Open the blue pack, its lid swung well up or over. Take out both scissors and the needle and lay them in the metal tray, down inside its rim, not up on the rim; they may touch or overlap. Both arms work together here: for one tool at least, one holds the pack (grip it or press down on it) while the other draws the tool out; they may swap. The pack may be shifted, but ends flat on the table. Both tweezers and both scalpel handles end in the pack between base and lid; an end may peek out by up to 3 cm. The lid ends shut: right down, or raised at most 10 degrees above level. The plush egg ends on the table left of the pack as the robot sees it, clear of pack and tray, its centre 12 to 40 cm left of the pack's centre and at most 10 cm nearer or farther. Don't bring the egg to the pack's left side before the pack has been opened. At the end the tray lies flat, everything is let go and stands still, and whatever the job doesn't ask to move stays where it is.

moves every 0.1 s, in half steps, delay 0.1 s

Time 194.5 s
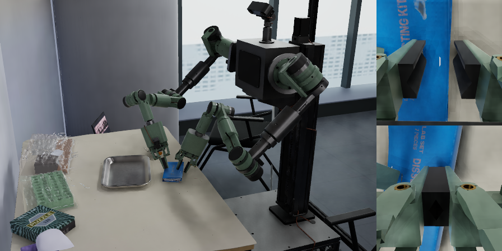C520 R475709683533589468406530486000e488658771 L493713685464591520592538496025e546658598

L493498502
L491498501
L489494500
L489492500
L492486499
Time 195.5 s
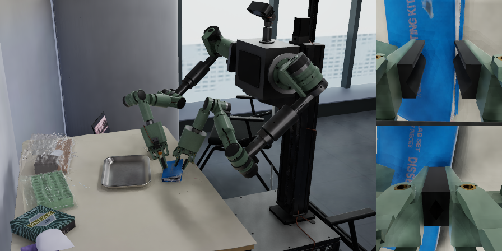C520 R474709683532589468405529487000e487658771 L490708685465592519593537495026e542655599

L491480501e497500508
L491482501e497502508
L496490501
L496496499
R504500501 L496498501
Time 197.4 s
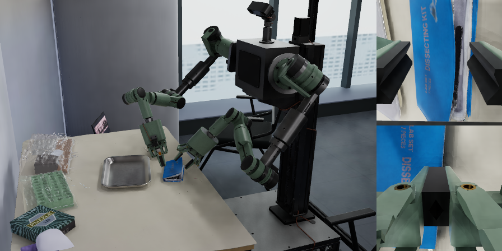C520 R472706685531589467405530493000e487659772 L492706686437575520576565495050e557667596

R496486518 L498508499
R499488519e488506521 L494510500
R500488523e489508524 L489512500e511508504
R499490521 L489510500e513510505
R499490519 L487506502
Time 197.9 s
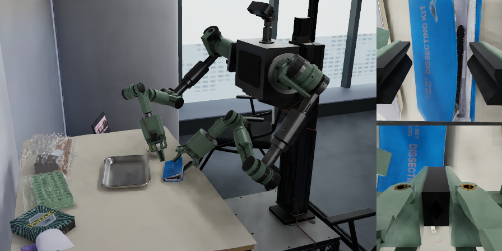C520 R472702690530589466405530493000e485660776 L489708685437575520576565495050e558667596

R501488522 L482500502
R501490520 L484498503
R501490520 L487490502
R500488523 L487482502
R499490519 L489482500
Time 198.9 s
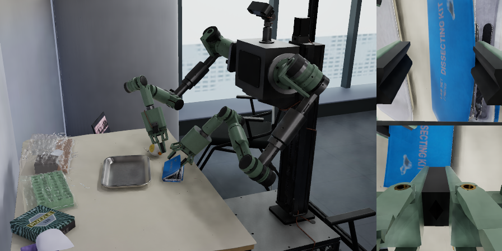C520 R472697701529589464404528493000e485664783 L483703686437575520576565495050e555666598

R504492523499502502500 L480480501
R504492525497502503500 L480478501
R503492522 L482482502
R505494521499502504500 L480484501e492498510
R507496522498502506500 L476486502e492498510
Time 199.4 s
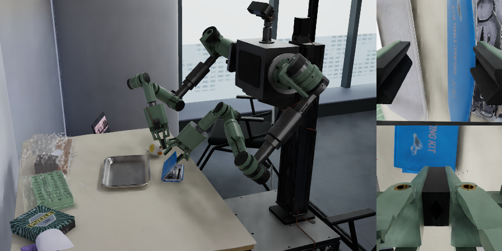C520 R473695707526589462403526494000e486667788 L478698686437575521576565495050e551663599

R511498523498502506500 L476486502
R507498515 L482490502
R511500506497502503500 L480492501
R515502501495502507500 L474494501
R517502500497502509500 L471494502
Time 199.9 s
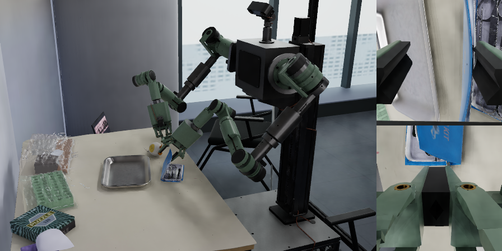C520 R476695710521589459402521496000e489671791 L472696686437575520576565495050e548662601

R511500500 L485496501
R511502498497502503500 L485498501
R514502497496504505500 L476498502
R518502498495504507500 L470498502
R511500500498502506500 L482498502
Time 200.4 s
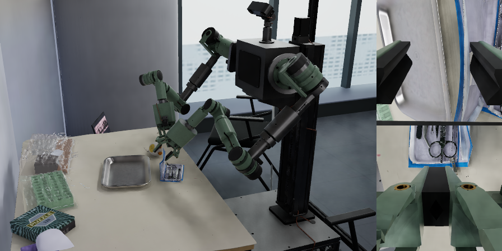C520 R480695710515589456401515498000e494674794 L466696686437575520576565495050e545660601

R513502500498502506500 L482500502
R516502497495504507500 L476502502
R517502500495504507500 L476502502
R517502500497502508500 L476504502
R520502499497504509500 L474508501
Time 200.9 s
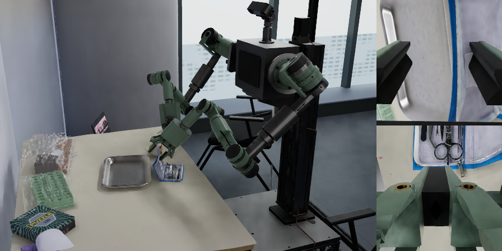C520 R483695710508588454400509500000e499677796 L461697687437575520576565495050e543658602

R518500498495504507500 L480506501
R518502498496502505500 L482508502
R516502497495504507500 L478512501
R515502499495504507500 L478514501
R511502500 L489510502
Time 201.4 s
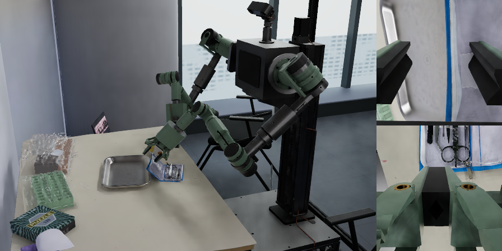C520 R488696709501587450400503504000e504680797 L455699687437575520576565495050e541656603

R510484497501502504500 L506488502502500490500
R511468493500504506500 L517470500501500479500
R511452487 L520452499498498476500
R511448487e466474458 L525444501499500474500
R505466491e472482477 L514464503499500485500
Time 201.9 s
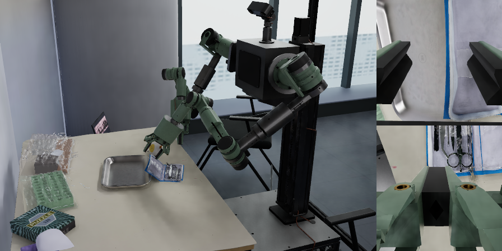C520 R491688707498586450400501506000e504679794 L459692687451585520586551496050e535650606

R501490498 L502488501
hold
hold
hold
R498512493e503502503
R498544476500496500500e515512516
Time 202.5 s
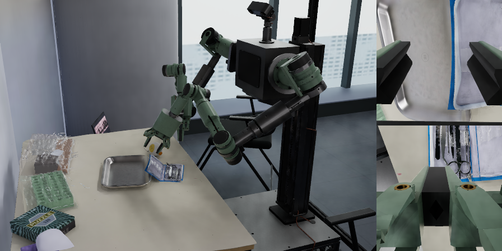C520 R491687706497586449400500506000e503678792 L459689687452585520586550496050e532647607

R499584461501494498500e529522532
R500610460501494498500e537526539
R503608469e535524538
R504576484502498501500e525516526
R501532496e509506510
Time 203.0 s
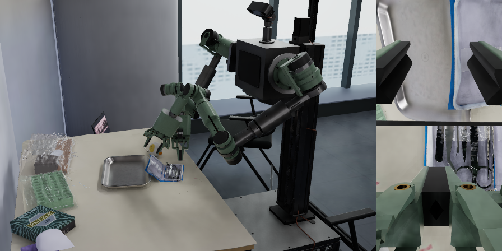C520 R492710698500587450400501501000e508682799 L459689687452585520586550496050e532647607

R500506500
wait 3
R500502500
R498504499
R498504499
R499504502498498499500
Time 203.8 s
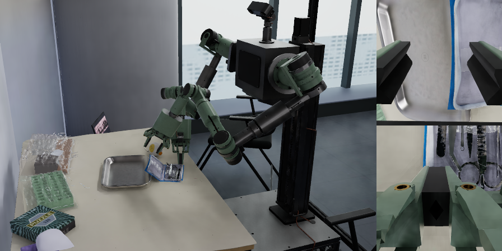C520 R491711698500587450400500501000e510683800 L459689687452585520586550496050e532647607

R500504500
R500504500
R500504500
R500506500
R500506500e489498507
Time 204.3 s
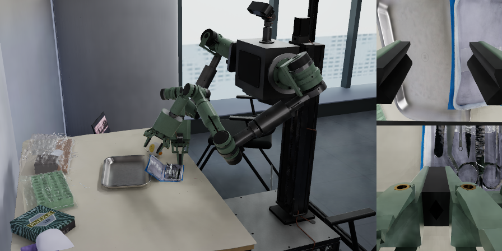C520 R491712698500586449400500500000e509683801 L459689687452585520586550496050e532647607

R500504500e489498507
R499504502
R500504500
R500506500
R500506500
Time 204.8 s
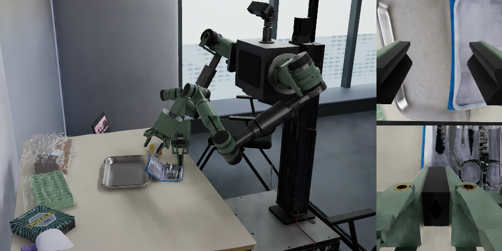C520 R491713697501586449400500500000e509683802 L459689687452585520586550496050e532647607

R500506500
R500506500
R500500500
R500500500
hold
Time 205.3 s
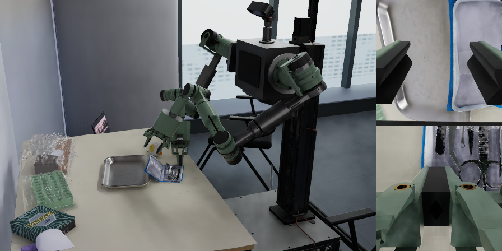C520 R491713697500586448400500500000e509683802 L459689687452585520586550496050e531646607

hold
L507512488498498493500e498498499
L525538460490494475500e492490505
L552558432480490455500e483482517
L579552422479488441500e477476522
L597534431482490438500e477474522
L592512451488494447500e481478518
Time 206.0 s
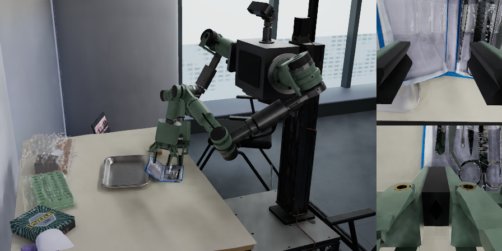C520 R491713697500586448400500500000e509683802 L476702670491600503600509500050e529643610

L561498473493498466500e489486513
L524496492498500487500e495494507
L504500499
hold
hold
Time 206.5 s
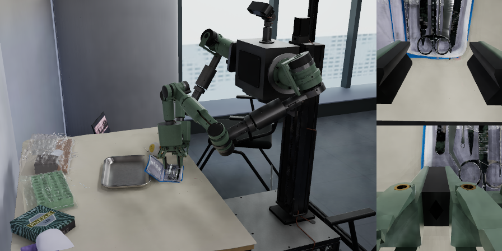C520 R491713697500586448400500500000e509683802 L483702667506600500600494501050e527642612

hold
L497524490e506508496
L492570474e521526484
L493580468e523530483
L499544480e514516490
L501510496
hold
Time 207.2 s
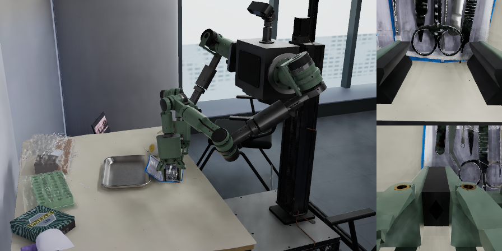C520 R491713697500586448400500500000e509683802 L483714663507600500600493501050e530646610

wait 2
L498502499
L498504499500502500500
L498504499
hold
L500504500
L501506498
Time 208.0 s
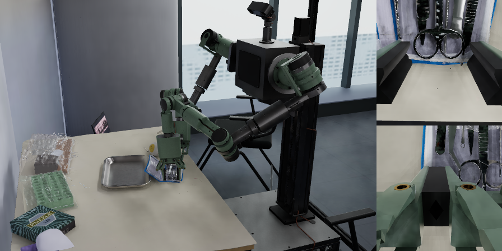C520 R491713697500586448400500500000e509683802 L482714663506600501600494499050e530646610

L501506498
L498504499
L498504499
L500506500
L500506500
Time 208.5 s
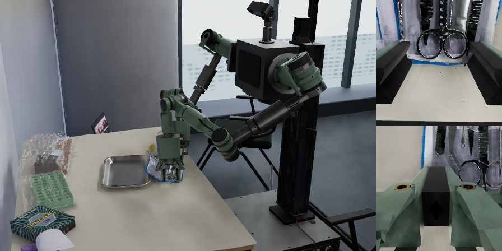C520 R491713697500586448400500500000e509683802 L482715663506600501600494499050e530646610

L500504500
L500504500
L500500500
L500500500
L500500500
L500498500
L501496498
hold
L501498503
L503498503
L503498503
hold
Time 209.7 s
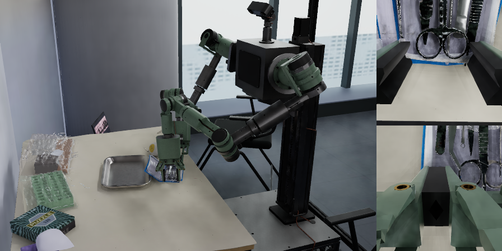C520 R491713697500586448400500500000e509683802 L482715663506600500600494500050e530646610

L500500500500500500495
L500500500500500500495
L500502500500500500495
L500500500500500500492
L500500500500500500492
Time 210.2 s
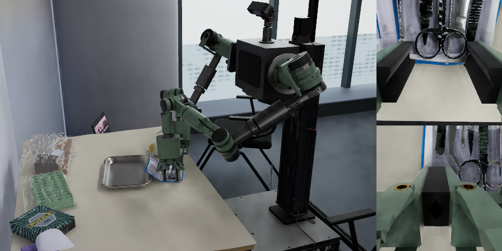C520 R491713697500586448400500500000e509683802 L482715663506600500600494500044e530646610

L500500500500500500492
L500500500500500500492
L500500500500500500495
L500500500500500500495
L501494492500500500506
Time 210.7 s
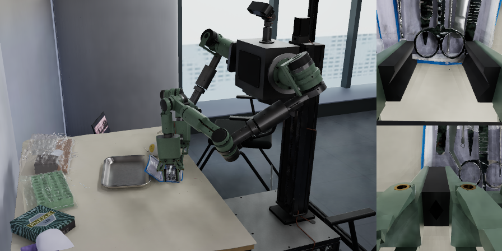C520 R491713697500586448400500500000e509683802 L482715663506600500600494500042e530645609

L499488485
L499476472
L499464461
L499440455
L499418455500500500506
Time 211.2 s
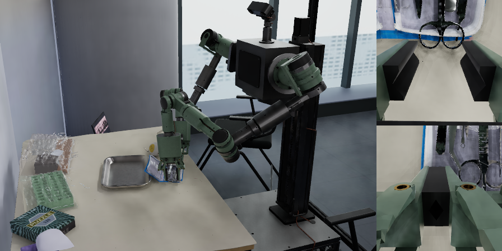C520 R491713697500586448400500500000e509683802 L483708656507600500600493499037e530643605

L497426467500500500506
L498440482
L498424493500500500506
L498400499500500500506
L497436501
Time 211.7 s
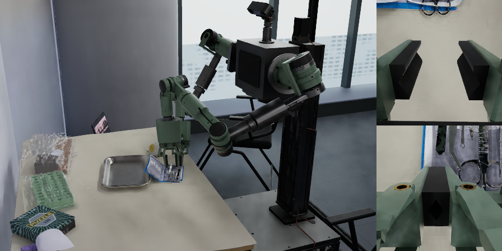C520 R491713697500586448400500500000e509683802 L483686651507600500600493500031e526635601

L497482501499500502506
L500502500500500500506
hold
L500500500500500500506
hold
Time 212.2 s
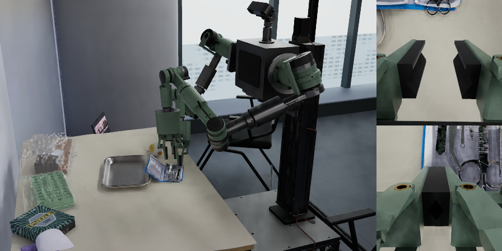C520 R491713697500586448400500500000e509683802 L482683651506600500600494500025e524632601

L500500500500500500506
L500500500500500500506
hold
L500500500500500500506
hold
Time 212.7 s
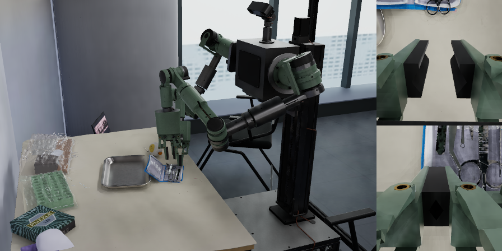C520 R491713697500586448400500500000e509683802 L482683651506600500600494500020e524632601

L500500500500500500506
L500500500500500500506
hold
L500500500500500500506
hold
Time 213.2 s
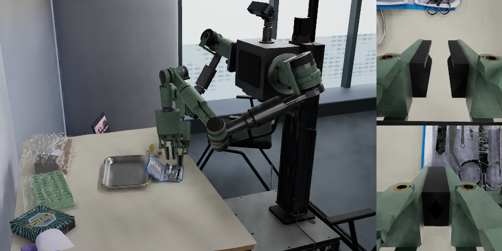C520 R491713697500586448400500500000e509683802 L482683651506600500600494500014e524632601

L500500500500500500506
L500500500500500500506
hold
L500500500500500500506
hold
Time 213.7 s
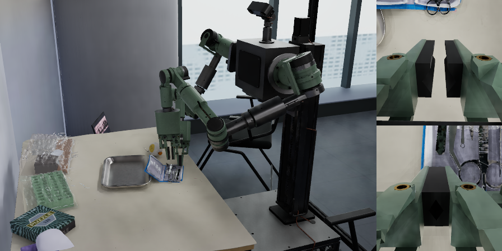C520 R491713697500586448400500500000e509683802 L482683651506600500600494500009e524632601

L500500500500500500506
L500500500500500500506
hold
L500500500500500500506
hold
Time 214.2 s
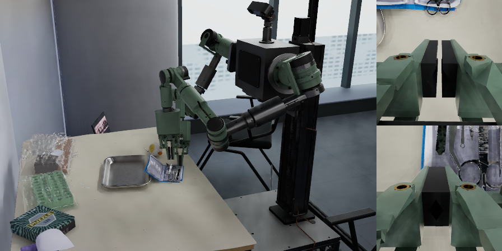C520 R491713697500586448400500500000e509683802 L482683651506600500600494500003e524632601

L500500500500500500506
L500500500500500500506
hold
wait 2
L501510504499500502540
L502522507501500503540
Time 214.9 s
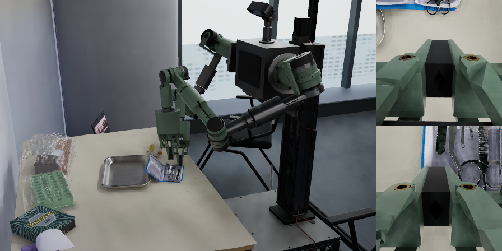C520 R491713697500586448400500500000e509683802 L482684651506600500600494500008e525633601

L502528507501500503540
L501528509499500502526
L501528509499500502513
L502528507499500502506
L502522505
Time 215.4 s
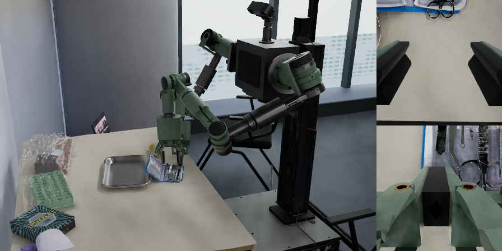C520 R491713697500586448400500500000e509683802 L482691652504600500600496500052e527636601

L502522507
L501524509
L503526510501502503500
L503528510
L504528508
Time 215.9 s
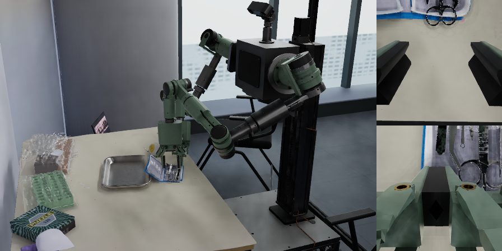C520 R491713697500586448400500500000e509683802 L483697655502600500600498499052e529640602

L500524506
L500522506499500502500
L501512504
L503512503
L501514504
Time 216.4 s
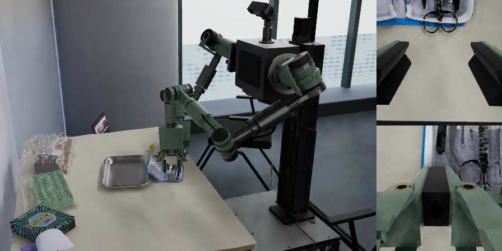C520 R491713697500586448400500500000e509683802 L483702656501600500600499499052e530643602

L501516504
L501514504501500503500
L501512504
L501512503
L501510503
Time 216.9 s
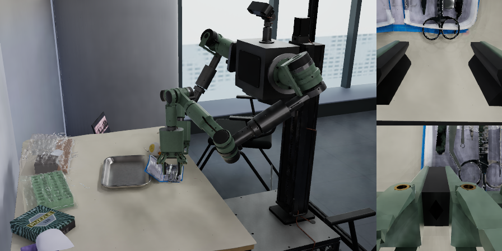C520 R491713697500586448400500500000e509683802 L483705657500600500600500499052e531644603

L501510503
L501510503
L501508503
L501506503499502502500
L499506502
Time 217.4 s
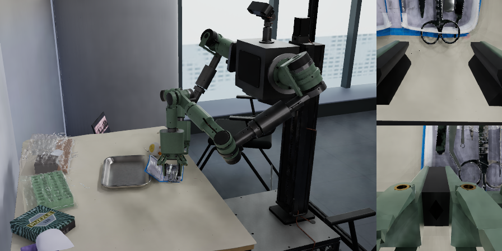C520 R491713697500586448400500500000e509683802 L483708658500600500600500499052e532645603

L499506502
L499504502
L501504503
L501506503
L499506502
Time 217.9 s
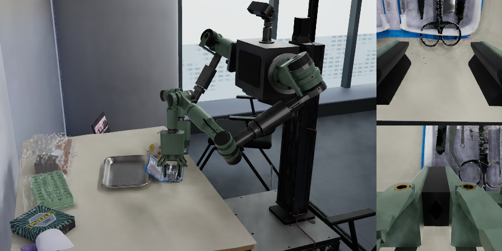C520 R491713697500586448400500500000e509683802 L483709659499600500600501498052e532646603

L500504500
L500504500
L499504502
L501504503
L501506503
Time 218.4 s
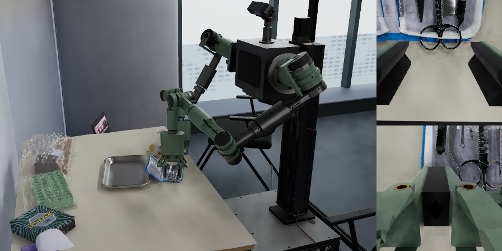C520 R491713697500586448400500500000e509683802 L483710659499600500600501498052e533646603

L500506500
hold
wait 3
L499502502
L499504502
L501504503
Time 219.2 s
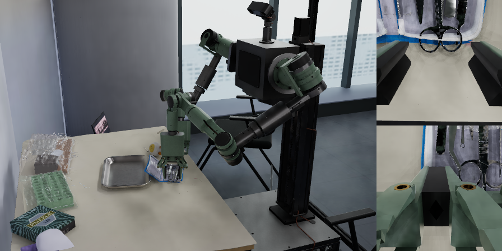C520 R491713697500586448400500500000e509683802 L483711659499600500600501498052e533647604

L501504503
L499504502
L499504502
L499504502
L501506503499500502500
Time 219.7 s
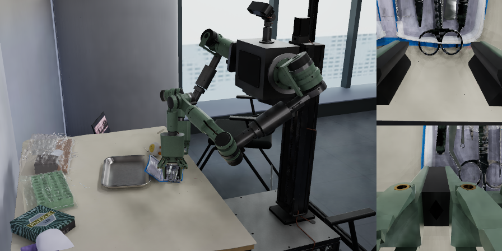C520 R491713697500586448400500500000e509683802 L483712660499600500600501498052e533647604

L501506503
L501504503
L499504502
L499506502
L499504502
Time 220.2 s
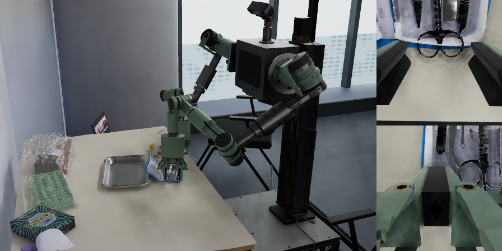C520 R491713697500586448400500500000e509683802 L483713660498600500600502498052e533648604

L499504502
L500504500
L500504500
L500506500
L499506502
